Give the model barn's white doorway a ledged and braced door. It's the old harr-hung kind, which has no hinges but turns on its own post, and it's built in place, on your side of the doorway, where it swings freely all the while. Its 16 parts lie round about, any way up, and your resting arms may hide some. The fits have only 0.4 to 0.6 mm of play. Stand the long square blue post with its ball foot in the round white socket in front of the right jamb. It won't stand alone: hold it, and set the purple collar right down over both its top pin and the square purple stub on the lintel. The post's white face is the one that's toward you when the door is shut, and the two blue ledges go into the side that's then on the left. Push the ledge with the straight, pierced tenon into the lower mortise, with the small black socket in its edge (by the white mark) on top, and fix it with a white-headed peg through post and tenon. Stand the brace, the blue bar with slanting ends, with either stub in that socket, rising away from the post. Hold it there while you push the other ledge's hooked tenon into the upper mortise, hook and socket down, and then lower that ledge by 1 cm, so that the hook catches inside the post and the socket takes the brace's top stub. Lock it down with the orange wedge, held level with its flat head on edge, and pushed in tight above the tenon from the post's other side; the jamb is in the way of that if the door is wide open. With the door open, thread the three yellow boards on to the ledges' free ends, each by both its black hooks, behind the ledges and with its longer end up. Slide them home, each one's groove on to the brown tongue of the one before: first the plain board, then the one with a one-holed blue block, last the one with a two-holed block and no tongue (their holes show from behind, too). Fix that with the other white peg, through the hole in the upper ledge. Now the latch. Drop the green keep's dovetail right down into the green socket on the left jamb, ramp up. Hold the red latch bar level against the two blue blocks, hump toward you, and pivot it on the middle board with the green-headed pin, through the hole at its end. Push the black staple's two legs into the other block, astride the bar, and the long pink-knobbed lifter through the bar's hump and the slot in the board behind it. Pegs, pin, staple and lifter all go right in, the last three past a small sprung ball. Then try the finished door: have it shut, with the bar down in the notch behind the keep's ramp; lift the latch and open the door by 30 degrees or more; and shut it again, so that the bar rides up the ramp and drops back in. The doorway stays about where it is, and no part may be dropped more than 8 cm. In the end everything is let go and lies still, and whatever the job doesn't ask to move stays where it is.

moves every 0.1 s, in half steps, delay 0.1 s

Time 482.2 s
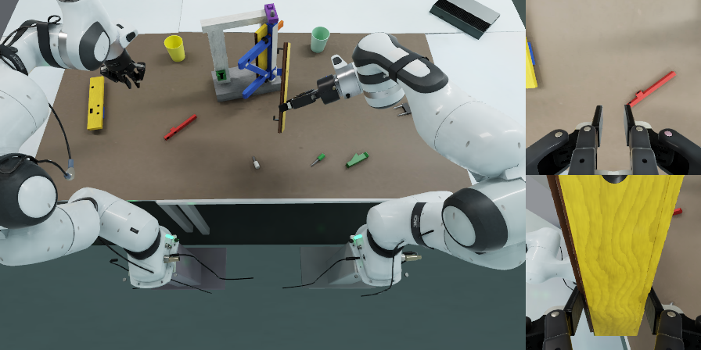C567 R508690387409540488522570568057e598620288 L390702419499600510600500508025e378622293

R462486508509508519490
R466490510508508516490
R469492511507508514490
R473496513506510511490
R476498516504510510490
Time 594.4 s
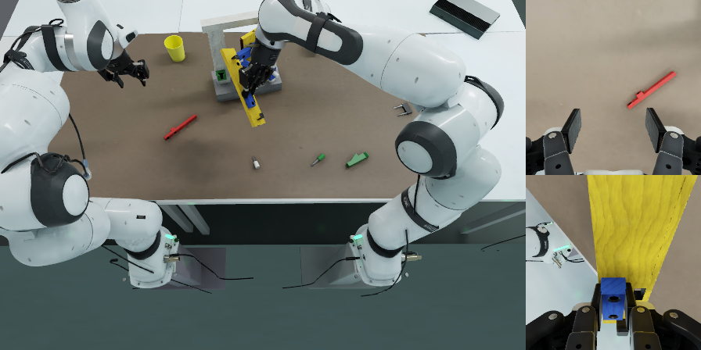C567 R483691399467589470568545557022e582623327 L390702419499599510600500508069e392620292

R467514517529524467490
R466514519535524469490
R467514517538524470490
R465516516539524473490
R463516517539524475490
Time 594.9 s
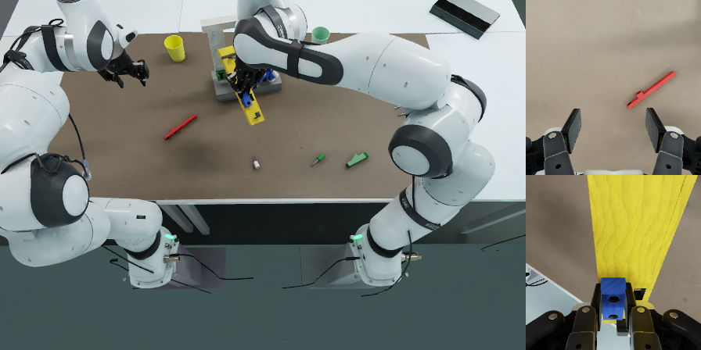C567 R480695403488599494584514553022e577624328 L390702419499599511600500508069e392620292

R463518517539524475490
R462518519539524475490
R459520520542522478490
R457522521544520482490
R457524521548514489490
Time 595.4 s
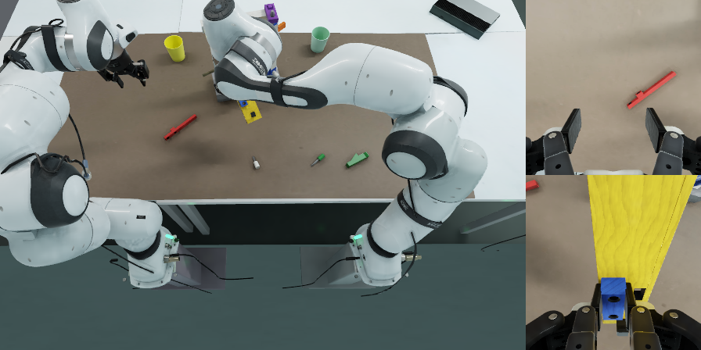C567 R477698406506598518590487541022e573625328 L390702419499599511600500508069e392620292

R455524520550510499490
R457526519552502511490
R465528516552498515490
R474530511552494520490
R482526506552492521490
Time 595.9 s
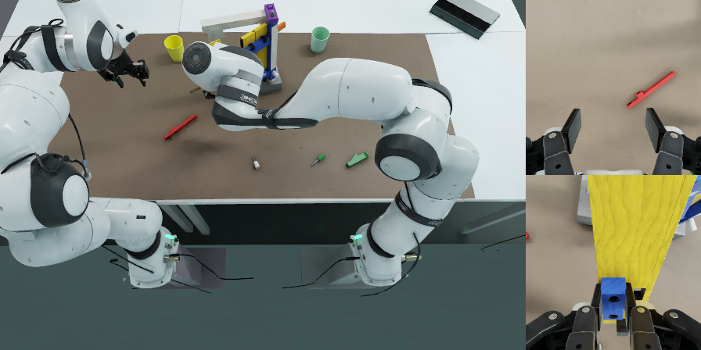C567 R467704414507585552592474529022e569627328 L390702419499599511600500508069e392620292

R486524503551490523490
R489520500548488524490
R486522498542480528490
R480526500535474530490
R480530500521466533490
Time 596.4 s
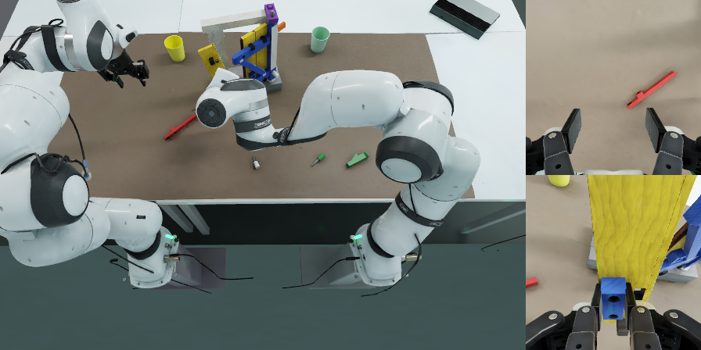C567 R460710419490564577593478530022e569627328 L390702419499599511600500508069e392620292

R480534502512460533490
R478534502504456532490
R479538504499454530490
R488540512495458528490
R499538519493464523490
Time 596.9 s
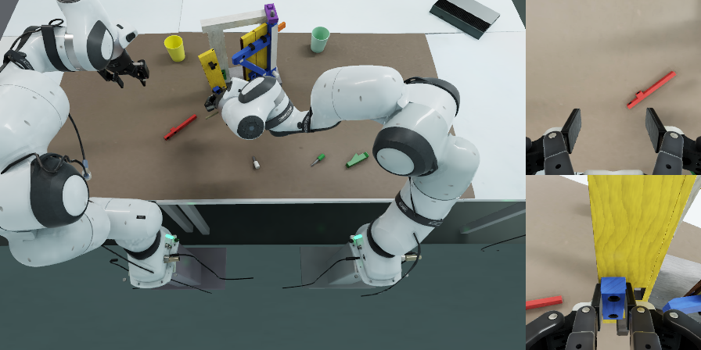C567 R456715423457552574584492554022e571628332 L390702419499599511600500508069e392620292

R497528518490474518490
R501514513491484511490
R500504506492490508490
R501500498493494506490
R502498494494494504490
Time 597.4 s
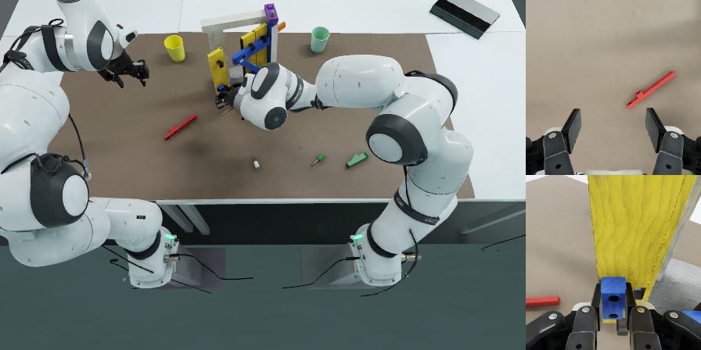C567 R459719429448549569579497562022e571630337 L390702419499599511600500508069e392620292

R505498493492494503490
R507498494492496503490
R509500495491496505490
R507500494493496506490
R502500490493496506490
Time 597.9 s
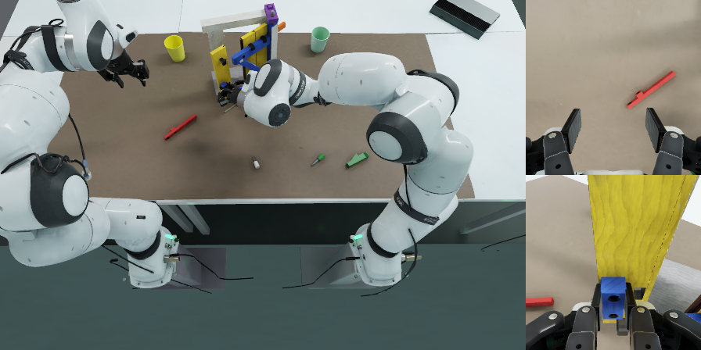C567 R462719432447549569578497562022e572630338 L390702419499599511600500508069e392620292

R497500486492496503490
R494500482492496503490
R492500482492496503490
R494500482492496503490
R494500482492496503490
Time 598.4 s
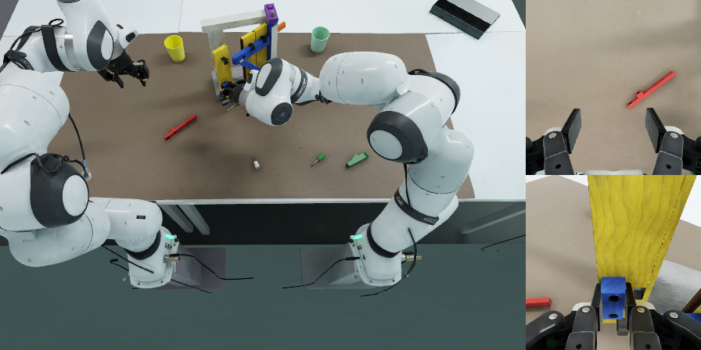C567 R462719432447550568578498563022e572630338 L390702419499599511600500508069e392620292

R495498485495498502490
R497498492
R500498496
hold
hold
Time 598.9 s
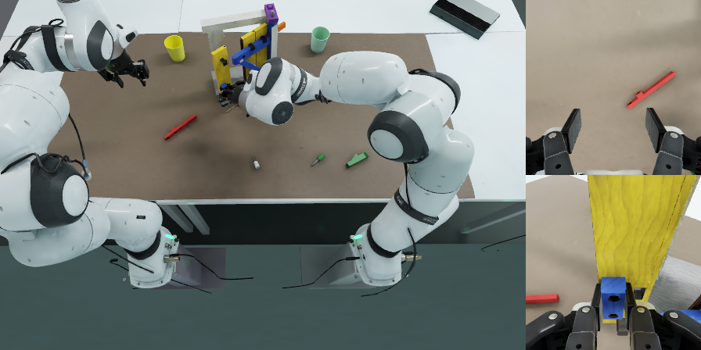C567 R461719430445551567577500564022e572630338 L390702419499599511600500508069e392620292

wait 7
R503500503
R506502511504500502490
R511502515
R516502518
R511502515
R512502514
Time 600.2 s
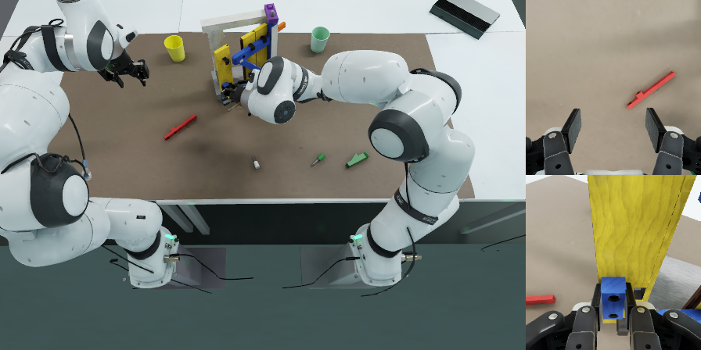C567 R463719432445550567578500563022e573630339 L390702419499599511600500508069e392620292

R511502511
R508500508
R508500506
R507500503
R511500500
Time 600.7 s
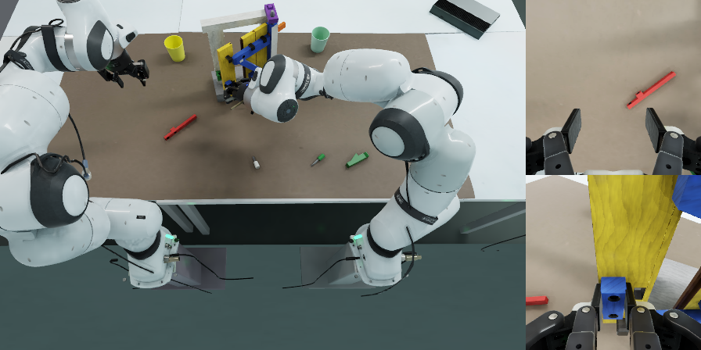C567 R465719434446550568578500563022e573630339 L390702419499599511600500508069e392620292

R512500498
R510500498
R508500497
R506498496
R504498495
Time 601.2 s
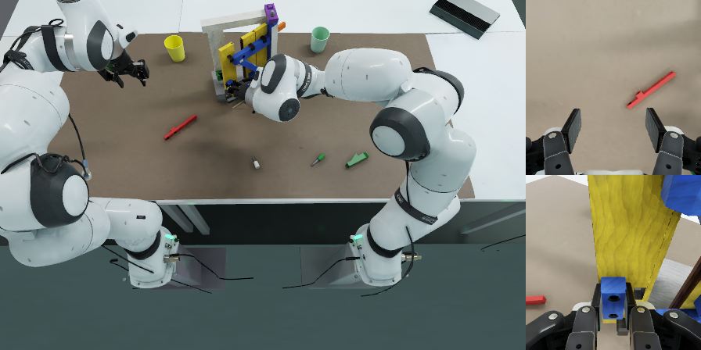C567 R466720434445549568578500563022e574630339 L390702419499599511600500508069e392620292

R504498495
R504498495
R505498498
R505498498
R505500498
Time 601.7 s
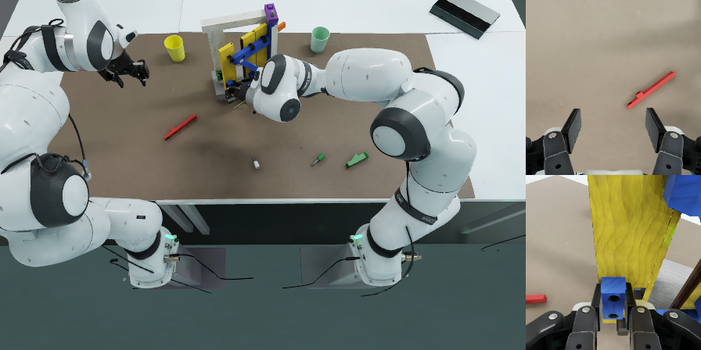C567 R466719434445549567577500564022e574629339 L390702419499599511600500508069e392620292

R503502497
R503502497
hold
hold
hold
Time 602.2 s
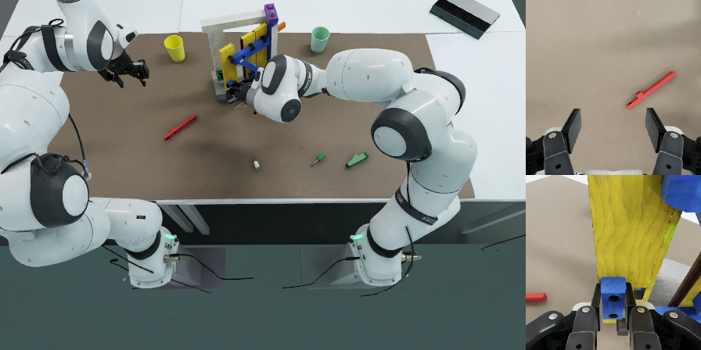C567 R467720433445549567577499564022e574629339 L390702419499599511600500508069e392620292

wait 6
R500500504
R504500506
R508500508
R509500510
R509500510
R508500508
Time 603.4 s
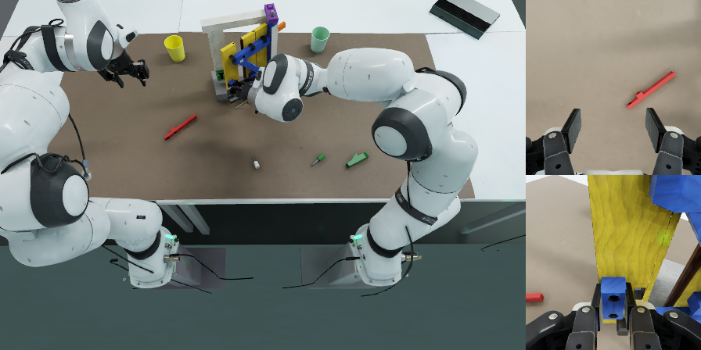C567 R468720435445549568577499563022e575629339 L390702419499599511600500508069e392620292

R508500508
R508500508
R508498508
R508498508
R507498505
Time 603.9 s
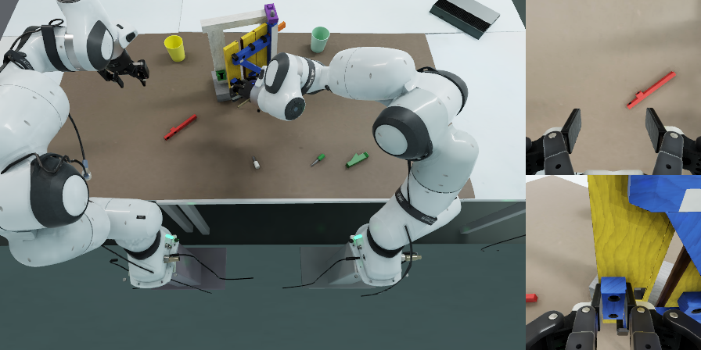C567 R470720437445549568578499563022e575629339 L390702419499599511600500508069e392620292

R507500505
R503500503
hold
hold
hold
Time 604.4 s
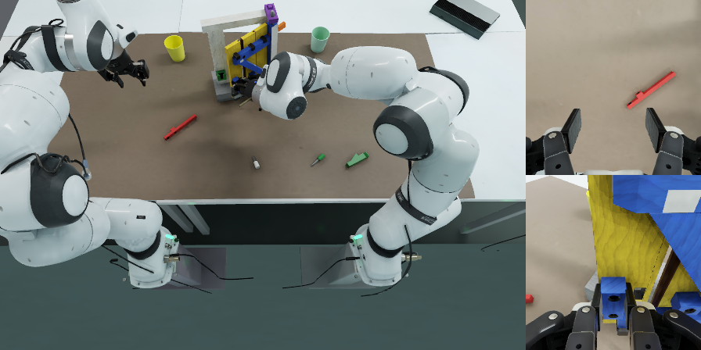C567 R471720437445549568578499563022e576629339 L390702419499599511600500508069e392620292

hold
hold
hold
R497498501
R497498503
R497498503
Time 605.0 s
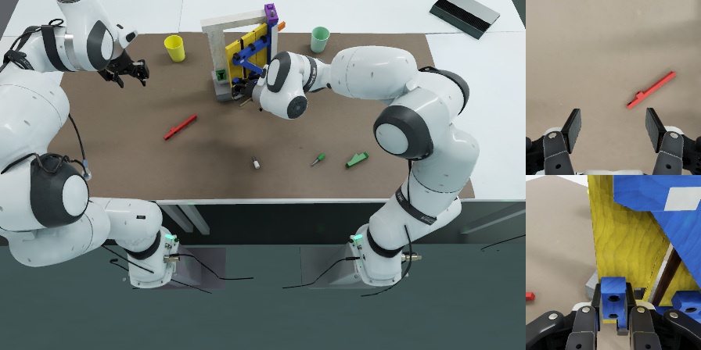C567 R471720437445549568577499563022e576629339 L390702419499599511600500508069e392620292

R497498503
hold
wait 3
R503502503
R508502508
R511502511
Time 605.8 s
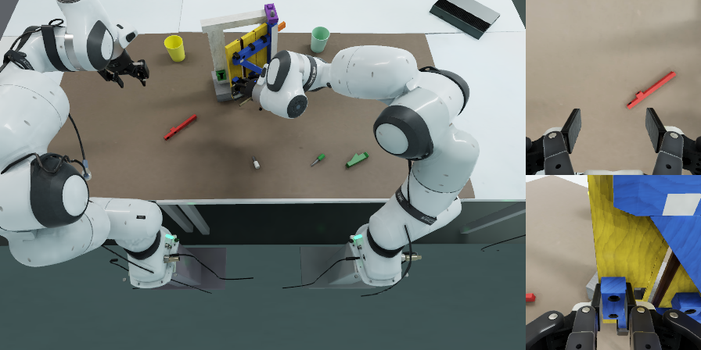C567 R472719437445549568577499564022e576629339 L390702419499599511600500508069e392620292

R512502512
R511502511502502501490
R511502511
R510502508
R511502511
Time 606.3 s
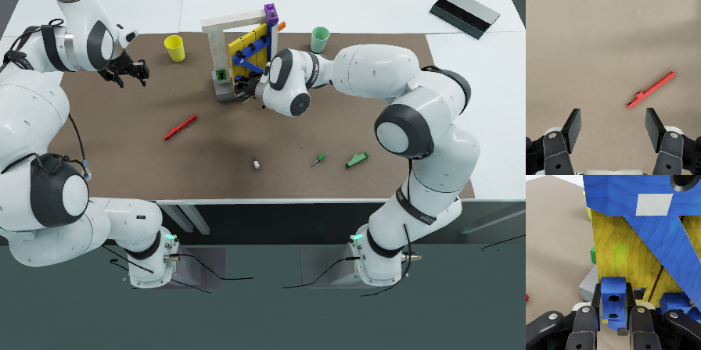C567 R474719439445549568577499564022e577629340 L390702419499599511600500508069e392620292

R509502510
R510502508e511502509
R508504508e510502508
R508504508
R510508508
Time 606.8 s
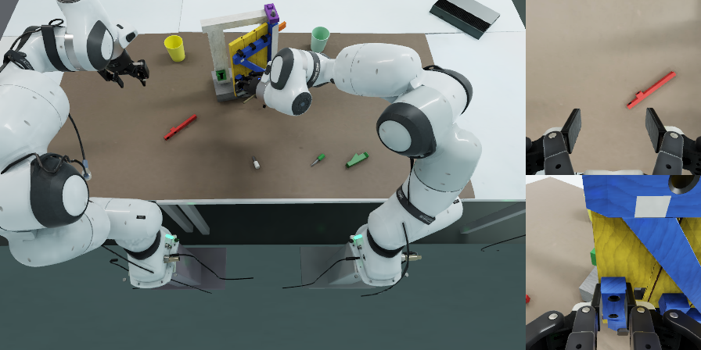C567 R474718439444548567577500564022e578629340 L390702419499599511600500508069e392620292

R509508510
R510508508
R510508508
R508506508
R508506508
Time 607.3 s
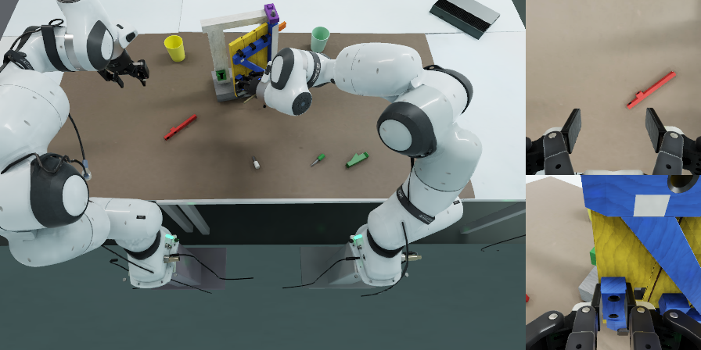C567 R474719439444548568577499564022e578629341 L390702419499599511600500508069e392620292

R508506508
R508506506
R508506506
R508506506
R508506506
